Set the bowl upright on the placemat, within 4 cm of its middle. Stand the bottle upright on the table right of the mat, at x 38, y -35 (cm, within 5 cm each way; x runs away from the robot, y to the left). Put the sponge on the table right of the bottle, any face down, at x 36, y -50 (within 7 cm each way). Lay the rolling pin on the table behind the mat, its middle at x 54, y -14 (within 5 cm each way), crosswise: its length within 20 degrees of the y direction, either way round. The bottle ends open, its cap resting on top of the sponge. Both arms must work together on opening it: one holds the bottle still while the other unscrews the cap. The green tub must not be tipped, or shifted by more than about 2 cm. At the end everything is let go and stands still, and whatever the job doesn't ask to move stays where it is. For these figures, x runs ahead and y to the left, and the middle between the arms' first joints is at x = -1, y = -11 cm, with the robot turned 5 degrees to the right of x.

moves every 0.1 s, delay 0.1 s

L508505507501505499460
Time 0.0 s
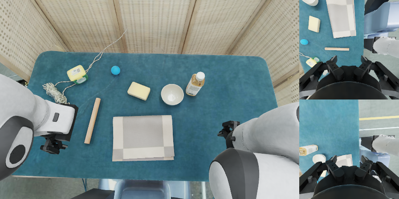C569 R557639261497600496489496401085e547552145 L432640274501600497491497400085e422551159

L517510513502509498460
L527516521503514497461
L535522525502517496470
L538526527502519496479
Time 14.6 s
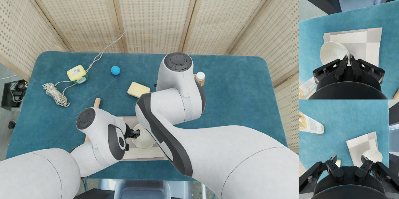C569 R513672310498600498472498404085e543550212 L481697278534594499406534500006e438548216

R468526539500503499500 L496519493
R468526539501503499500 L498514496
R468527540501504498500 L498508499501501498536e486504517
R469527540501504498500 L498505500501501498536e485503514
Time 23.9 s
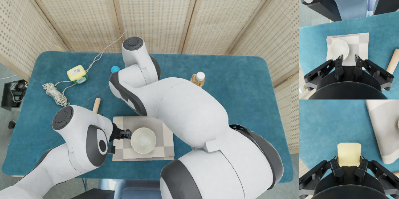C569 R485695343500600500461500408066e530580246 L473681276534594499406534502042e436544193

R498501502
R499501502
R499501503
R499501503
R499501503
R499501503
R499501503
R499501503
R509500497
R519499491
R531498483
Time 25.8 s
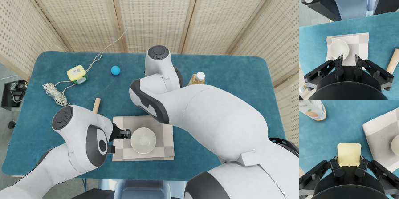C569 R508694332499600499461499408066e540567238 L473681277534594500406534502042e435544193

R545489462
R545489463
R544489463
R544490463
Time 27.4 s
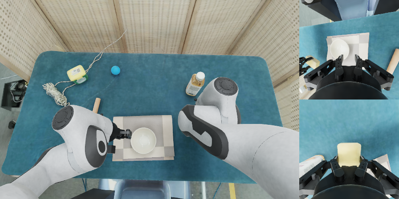C569 R557694300499600499461498408066e554552216 L473681277534594499406534502042e433544194

R539501467
R539501467
R539501468
R538500468 L489503506500500502513
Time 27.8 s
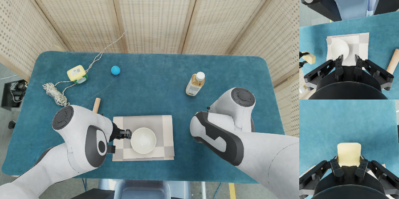C569 R570696293499600499461498408066e556551214 L473681277534594499406534502042e433544194

R538500468 L478506511500501504513
R537501468 L467509518500502507510
R537502469 L460510522500502508500
R535507470 L458510526500502508500
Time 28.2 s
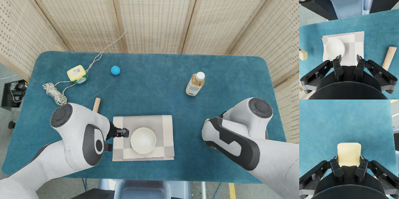C569 R582698285499600499461498408066e559550212 L465683280527596499404527505055e432544197

R534512471 L459510528500502507500
R525521477 L460511529500502507500
R517531482 L460511529500502507500
R508531489 L460511529499502508500
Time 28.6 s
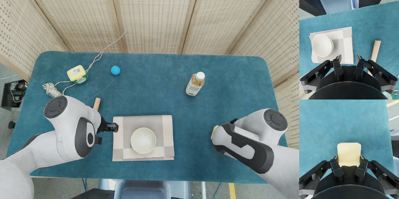C569 R591702278499600500461500408066e562551213 L452686287519598500402518508055e431544203

R502528493 L459511529499502508500
R500520496 L459512529499502508500
R500513499 L459512529500502507500
R500507501501500499519 L459514529500502507500
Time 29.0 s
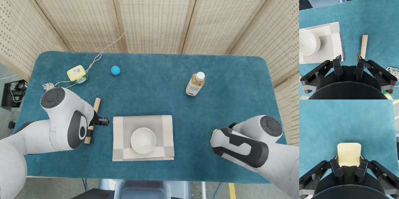C569 R591709276499600499461499408066e565554217 L439689294509600500401509511055e428546211

R500503502501500499519 L459516528500502507500
R500491502501500499515 L465522524499501506500
R500480501500500499507 L472528521499501505500
R500471501 L483523515
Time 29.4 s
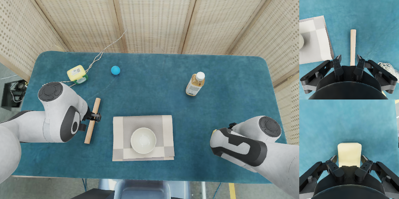C569 R592709277500600500461500408085e565554217 L429694300501600501401501513055e425548219

R499465498 L491515511
R498464496 L496507508
R497471494 L496501507
R497475493 L496498506
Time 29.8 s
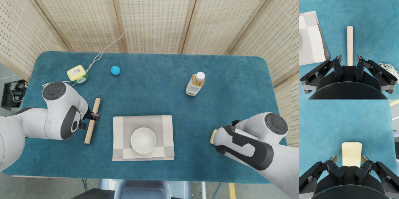C569 R592701279500600501461501408085e563551213 L427698301500600500401500514055e423550225

R496480491 L496498505
R496482490 L496499504
R496484490 L497500502
R497484489
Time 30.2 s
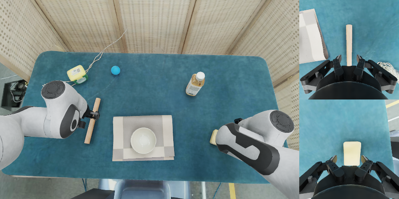C569 R592697279499600501461501408085e561549209 L426697303500600501401500513055e423550225

R497484489
R497484489 L502501498
R497486489 L502500498
R496489489 L501499499
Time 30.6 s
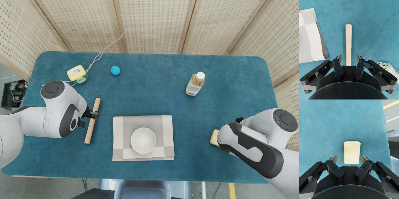C569 R592694280499600501461501408085e560549207 L426698303500600500401500513055e423550225

R496492489
R496494489
R497495489
R497495489
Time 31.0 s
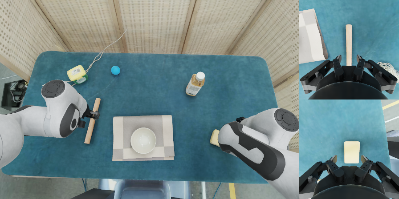C569 R592694279499600501461500408085e560548205 L426698303500600500401500513055e423550225

R497495491
R497496494
R498497497
hold
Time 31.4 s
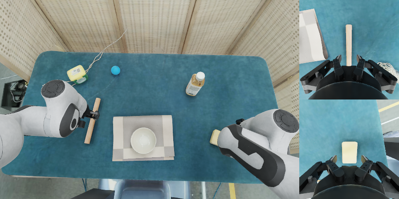C569 R591692277500600499461500408085e559547203 L426698303500600500401500513055e423550225

hold
R501501501
R501502501
R501502501
R501502501
R501502501
R501502501
R501502501
R501502501
R501502501
R501501501
R501501502
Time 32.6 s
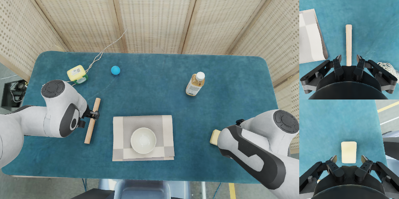C569 R591692276500600499461499408085e559547203 L426698303500600500401500513055e423550225

R501500502
R501500502
R501500502
R501500502
R501500502
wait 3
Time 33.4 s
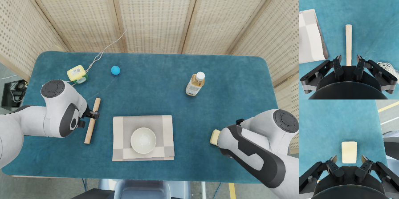C569 R592692277500600499461499408085e559547203 L426697303500600500401500513055e423550226

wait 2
L501510499
L501519499
L501527500
L501535502
L500534504
L500532505
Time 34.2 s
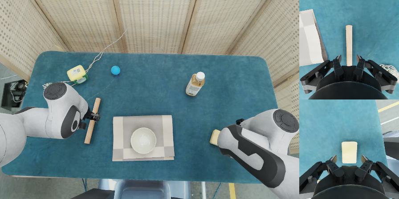C569 R592692277500600499461499408085e559547203 L427703301500600499401501514055e422552229

L500525507
L500519509
L500514510
L500511510
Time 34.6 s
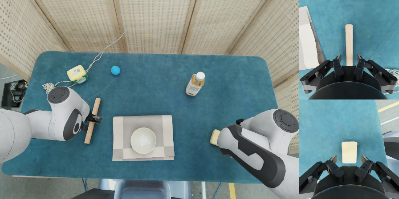C569 R592692277500600499461499408085e559547203 L427707300501600498401501514055e421554233

L500509510502498501460
L500509509502498501460
L500509509502499501460
L499509509502499501460
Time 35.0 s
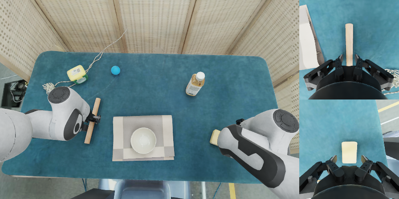C569 R592692277500600499461499408085e559547203 L426708301500600499401500514033e421554234

L500508508501499500466
L500506506501499500475
L500506504501500500476
L500506502500500500476
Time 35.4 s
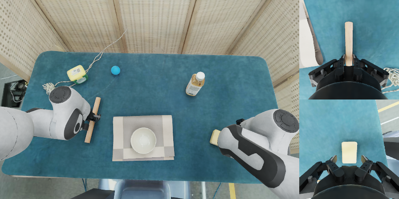C569 R592692277500600499461499408085e559547203 L426708303500600500401500513023e421555235

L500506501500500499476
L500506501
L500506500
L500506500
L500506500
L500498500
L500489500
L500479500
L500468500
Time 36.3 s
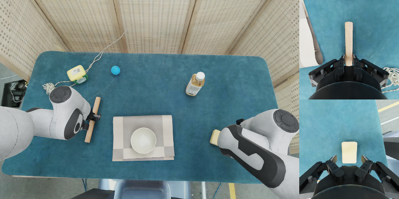C569 R592692277500600499461499408085e559547203 L426708303500600500401499513023e422555234

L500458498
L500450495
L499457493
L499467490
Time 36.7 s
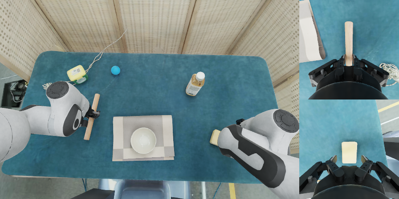C569 R592692277500600499461499408085e559547203 L427700306500600501401500511023e422553230

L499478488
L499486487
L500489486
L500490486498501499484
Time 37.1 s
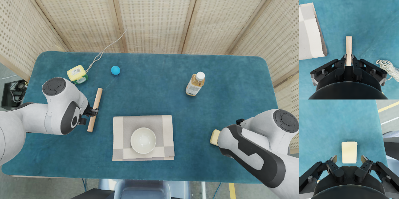C569 R592692277500600499461499408085e559547203 L427697306500600501401500512007e423551226

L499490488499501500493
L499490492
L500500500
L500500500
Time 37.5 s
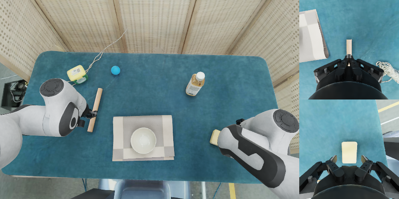C569 R592692277500600499461499408085e559547203 L426695303500600500401500513001e423550224

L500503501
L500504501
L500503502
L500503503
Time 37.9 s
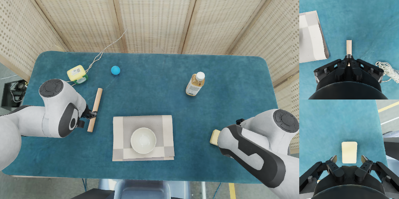C569 R592692277500600499461499408085e559547203 L426695302500600500401500513001e423549223

L500503504
L500503504
L501501514500499500540
L502499524500499500540
L503499532500499500540
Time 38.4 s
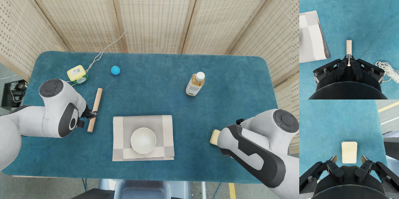C569 R592692277500600499461499408085e559547203 L426694304500600501401500513013e423549223

L504502535499499500540
L504506533498499500534
L505509529498499500525
L504513523498499500516
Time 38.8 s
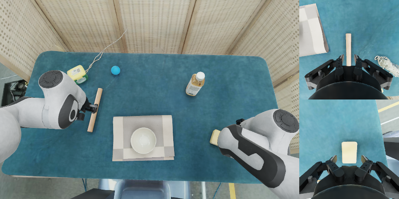C569 R592692277500600499461499408085e559547203 L427692311501600501401500512047e423550226

L504515518498499500508
L503516515
L503516514
L503516514
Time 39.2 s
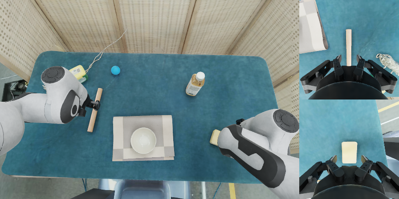C569 R592692277500600499461500408085e559547203 L427695314502600500401501512055e422552230

L502515514
L502513512
L501511511
L500509509
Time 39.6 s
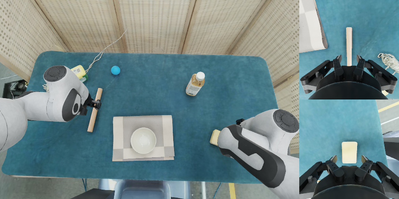C569 R592692277500600499461500408085e559547203 L428696315502600500401502513055e422553232

L500508509
L500508508
L500508508
L500508507
